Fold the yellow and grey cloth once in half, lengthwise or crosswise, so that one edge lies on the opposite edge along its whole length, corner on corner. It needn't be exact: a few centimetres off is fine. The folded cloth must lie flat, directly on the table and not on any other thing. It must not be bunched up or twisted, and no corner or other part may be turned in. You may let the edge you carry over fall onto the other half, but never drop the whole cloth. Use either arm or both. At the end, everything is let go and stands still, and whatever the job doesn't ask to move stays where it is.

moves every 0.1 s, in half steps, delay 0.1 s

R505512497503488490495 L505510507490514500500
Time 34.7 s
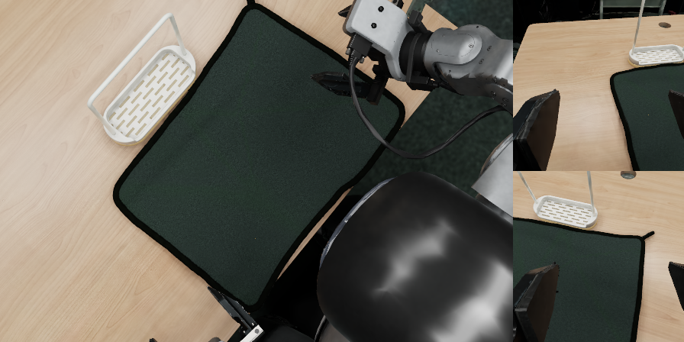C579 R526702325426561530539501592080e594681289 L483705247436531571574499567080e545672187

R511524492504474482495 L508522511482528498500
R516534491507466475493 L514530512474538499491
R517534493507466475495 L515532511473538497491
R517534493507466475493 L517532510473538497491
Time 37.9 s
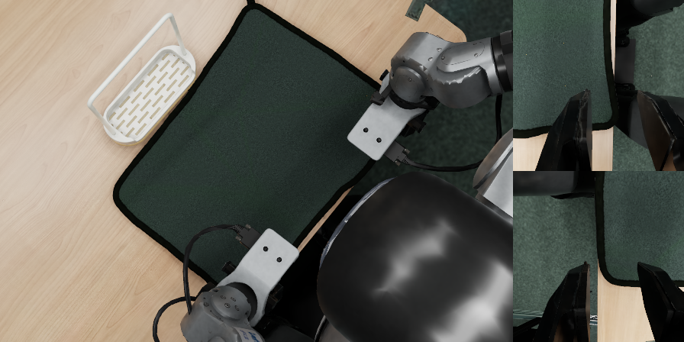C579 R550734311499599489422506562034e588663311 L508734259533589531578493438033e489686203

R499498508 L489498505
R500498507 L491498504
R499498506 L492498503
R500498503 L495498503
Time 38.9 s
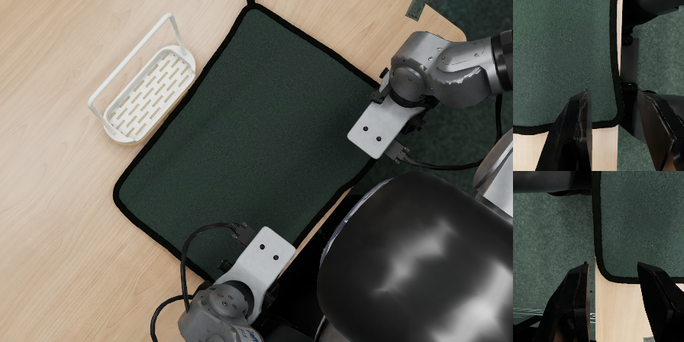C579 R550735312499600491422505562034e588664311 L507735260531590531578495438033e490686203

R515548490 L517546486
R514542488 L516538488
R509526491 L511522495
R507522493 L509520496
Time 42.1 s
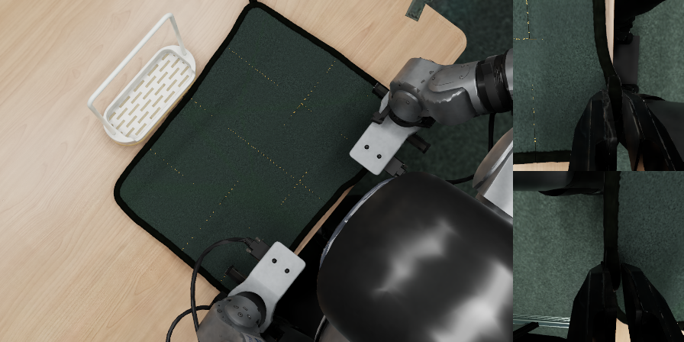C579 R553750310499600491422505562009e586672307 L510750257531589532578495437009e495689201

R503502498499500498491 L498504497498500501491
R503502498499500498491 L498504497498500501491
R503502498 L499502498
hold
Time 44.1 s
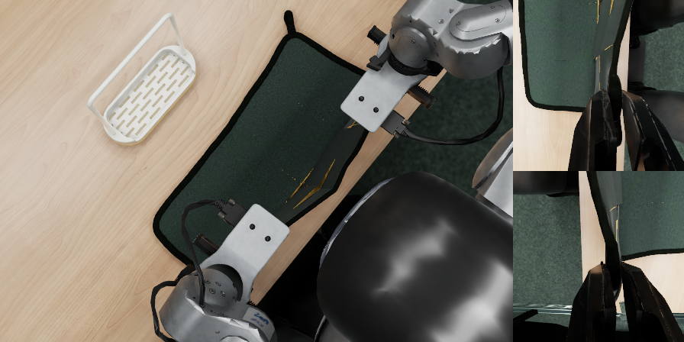C579 R543712316494600494422499562010e588650314 L500711265526590535579501438010e481683214

R470490531510500507500 L471490525507502507500e486486505
R473492531510500507500 L471492525509502509500e486486505
R467490533511500509500 L471494525507502507500
R477492526507500507500 L479494519506502505500
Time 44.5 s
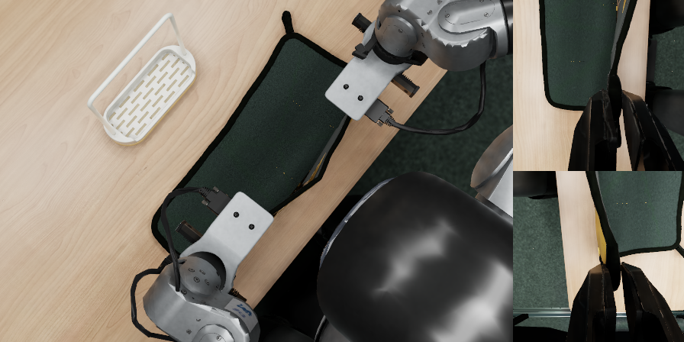C579 R538711320490599497422494562010e586653315 L496711269523590537578506438010e480683215

R480492524507500507500 L481492518506500505500
R482490523509500506500 L483492517506502505500
R477488523510498507500 L479492519507500507500
R477488523510500507500 L481490518507502507500e488488504
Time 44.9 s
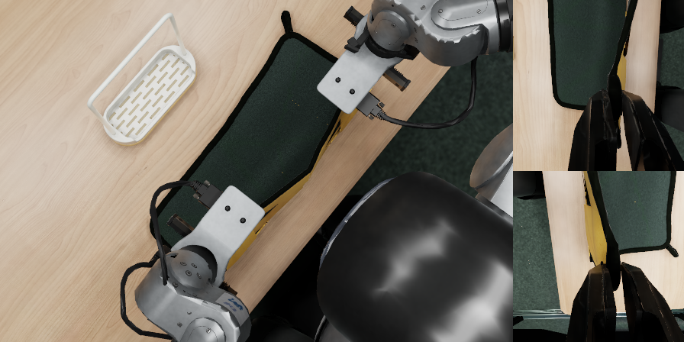C579 R536712321488599498422492562010e584654316 L493711270521590538578508438010e480682215

R479488525507500507500 L482490520507502507500e488486504
R477488523507500507500 L484492516506502505500
R482488520509498506500 L488494514505500504500
R486488515508498504500 L488492511
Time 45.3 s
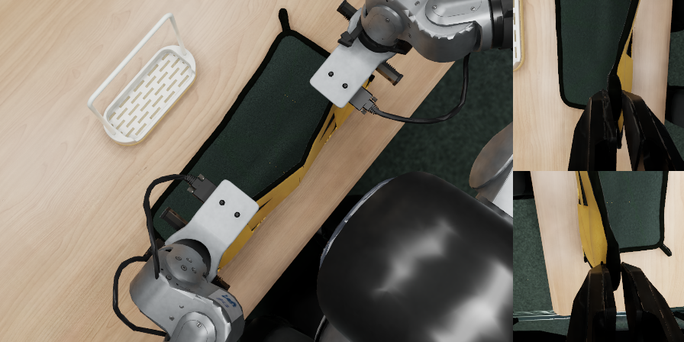C579 R534712323487599499422490562010e583655316 L491711272519590540578511438010e479681215

R489488513506500505500 L493490510
R489488513506500505500 L494490509
R489488513506500505500 L496490508
R489486513506500505500 L496492508
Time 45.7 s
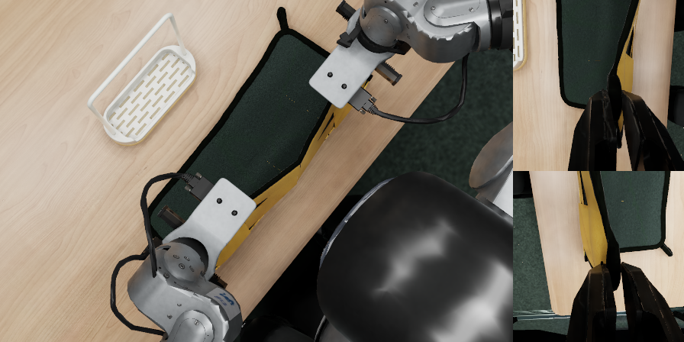C579 R534712323487599500422490562010e583655316 L491711273518590540578512438010e479681216

R491488511505500504500 L496492508
R494490509 L497492507
R496494505 L498494504
L500496503
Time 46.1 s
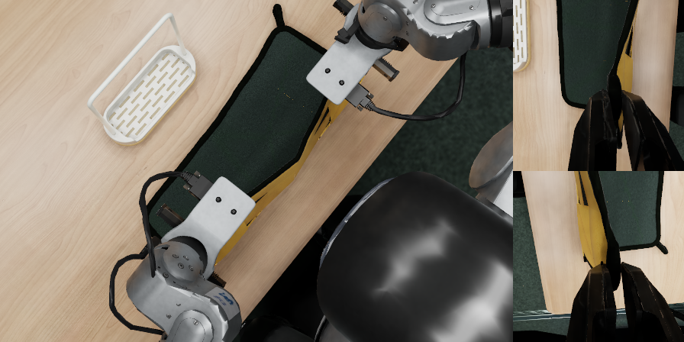C579 R533710325485599502422487562010e583655317 L490710273518589541578513439010e479681216

hold
hold
hold
hold
R480518517503500505500 L480516517504502502500
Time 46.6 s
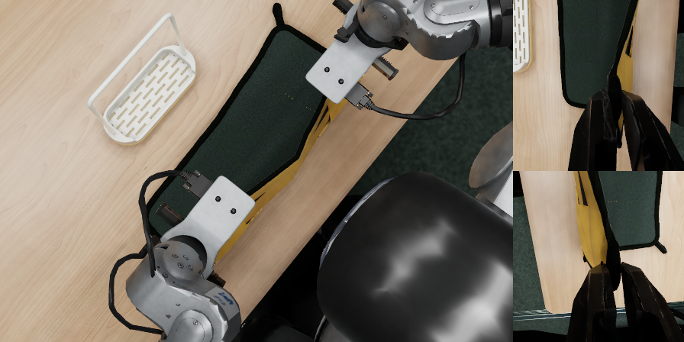C579 R533710325485599502422487562010e582656317 L490710273518589542578513438010e479681216

R462534532506500508500 L460534531507500507500
R466534529505500507500 L461532528505500507500
R470544526505498504500 L462538527506500508500
R465552530506498505500 L460548531506500508500
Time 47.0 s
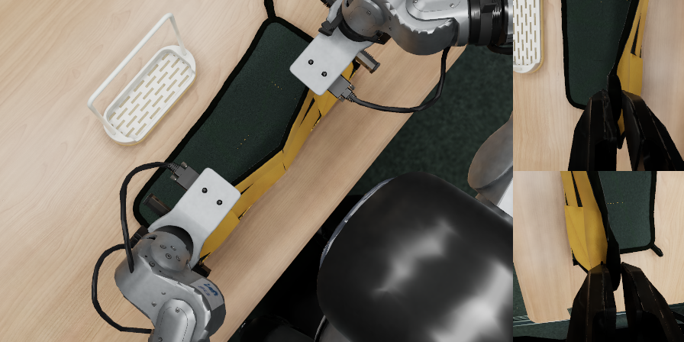C579 R527715330480598505423481562010e579661317 L485715278514588545577519439010e481683216

R468550528506498505500 L461548528506500508500
R472558522503498505500 L466554524503502505500
R467564519503496505500 L468560528505502507500
R465556523505498507500 L468556528506502505500
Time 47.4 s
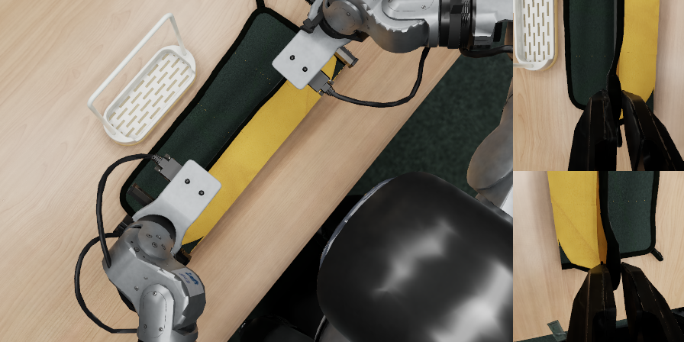C579 R520725336476597510425475561010e573667317 L477724283509587548576525440010e483685217

R466560522506496508500 L471560525506502505500
R466566522506496508500 L471564528507502507500
R471558518505496507500 L475556523506502508500
R473562514505496507500 L475560520506502508500
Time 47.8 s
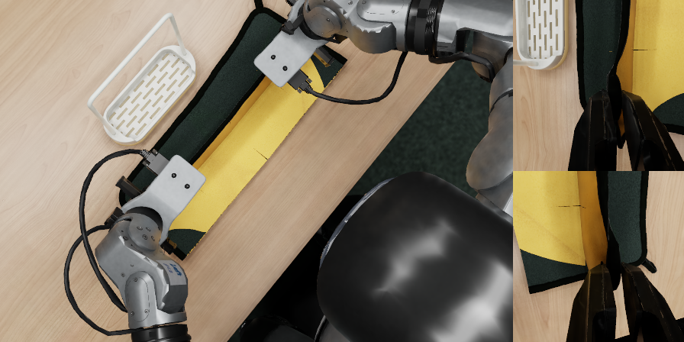C579 R513733342469594516427466559010e566673315 L470733289503585553574534443010e484687221

R483580507502498503500 L486578512502504503500
R488570504502498503500 L487566509502502503500
R493538500501496502514 L492534506502502503514
R498516494500496500514 L500514500501502502514
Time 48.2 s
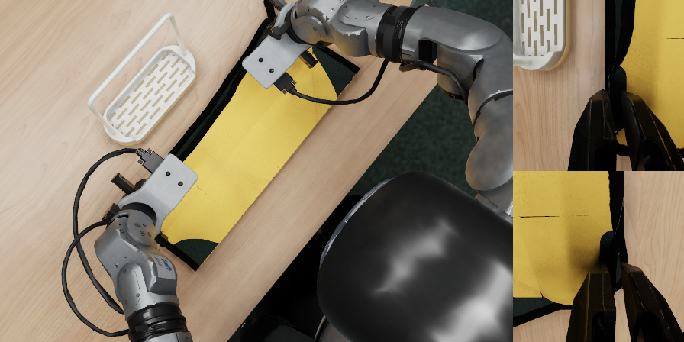C579 R511744344468593517428464559015e560676313 L468744291502584554573536442015e485688225

R497506495500496500509 L500502500500502500508
R493502493
R493502493
R491502491
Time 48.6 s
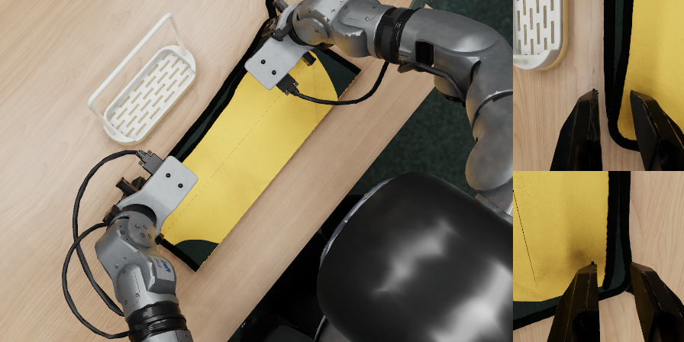C579 R511744344468593517427464559023e559677313 L468744291502584554573536442023e486688226

R494500495
R504474495498500501516 L504474495500500500517
R510448493498500501516 L507448490500500500517
R526424489498500501509 L515422477500500500509
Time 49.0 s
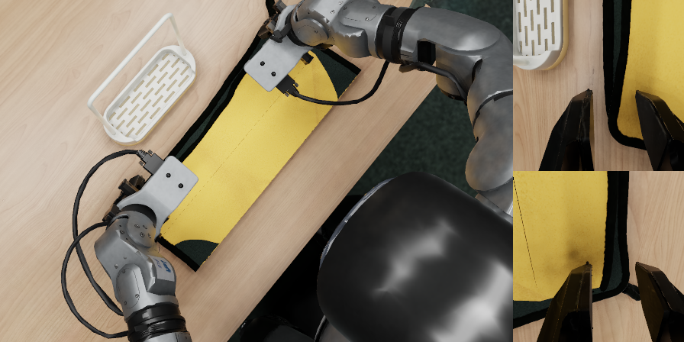C579 R512741344468593517426464557038e563675314 L468741290502584554572536441038e485687223

R533414484 L518412467
R545420480 L525418453
R553430477 L529428445
R533456484 L519456462
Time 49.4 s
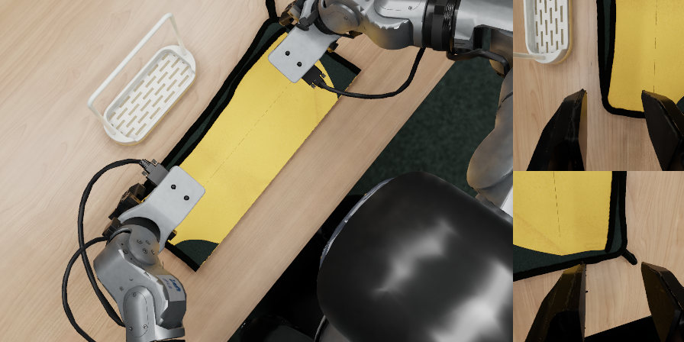C579 R522728341469594517425465557039e574669316 L473728282503585553572534440039e484686215

R504474492 L505474487
R493490497 L499492498
R501494502 L495498496
R500494503 L495500496
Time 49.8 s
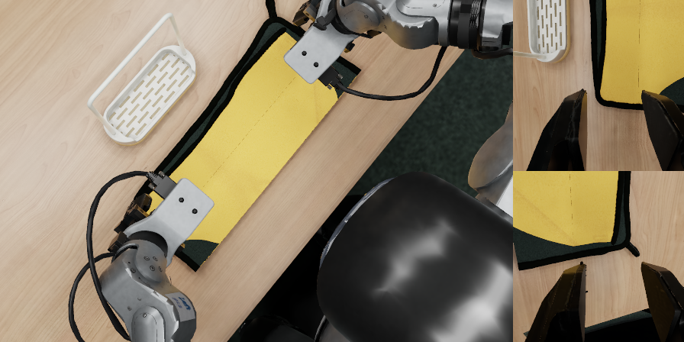C579 R522726340467593516426464557039e578666316 L474725280503584554572535441039e484685211

R502496503 L495500496
R504498502 L495500496
hold
hold
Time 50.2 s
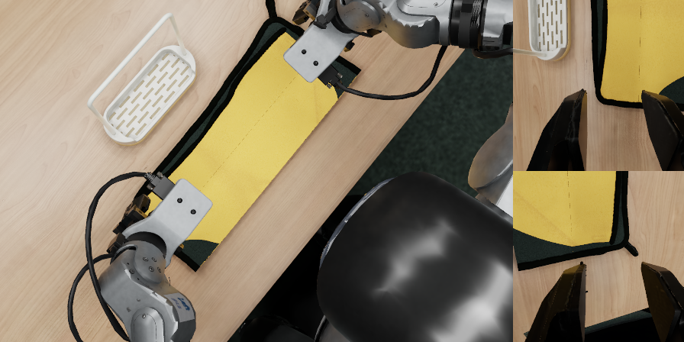C579 R523725340467593516426464557039e578666316 L473725280503584554573535441039e484685211

hold
hold
hold
hold
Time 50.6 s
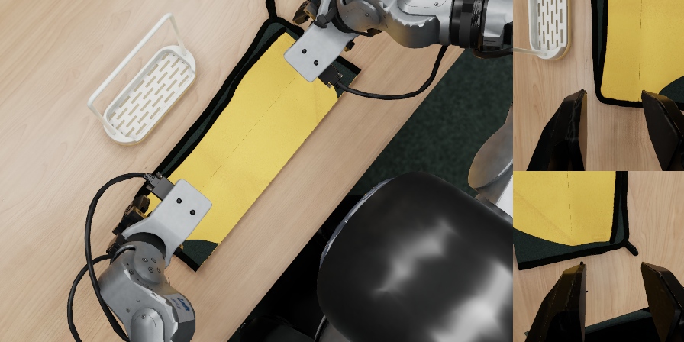C579 R523725340467593516427464558039e578666316 L473725280503584554573535441039e484685210

hold
hold
hold
hold
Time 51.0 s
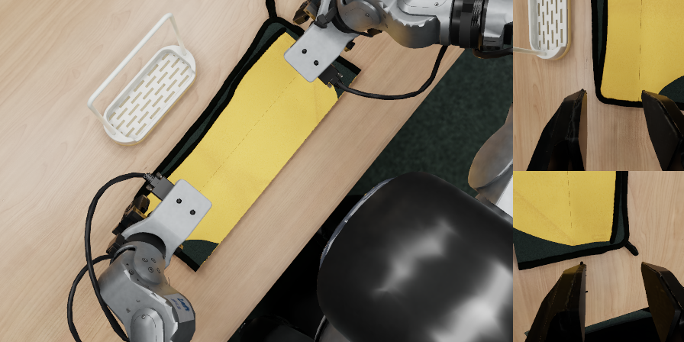C579 R523725340467593516427464558039e578666316 L473725280503584554573535441039e484685210

hold
hold
hold
hold
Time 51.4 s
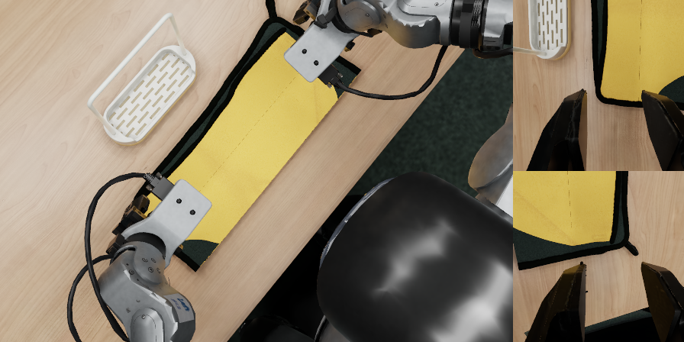C579 R523725340467593516427464558039e578666316 L473725280503584554573535441039e484685210

done
